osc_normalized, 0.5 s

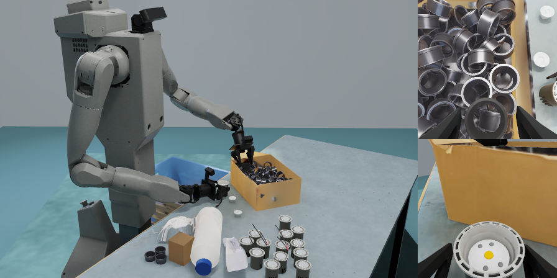R 418 103 43, 55 83 -11, 83 -55 0, 68. L 496 207 131, 41 -50 -76, -77 -64 1, 56. Camera 952 -1598 929, -31 89 -34, 94 33 0

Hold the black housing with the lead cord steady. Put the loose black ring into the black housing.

[-0.002, 0.002, 0.000, -0.003, 0.007, 0.003, 0.03, 0.002, 0.000, -0.003, -0.003, 0.015, -0.017, 0.27]
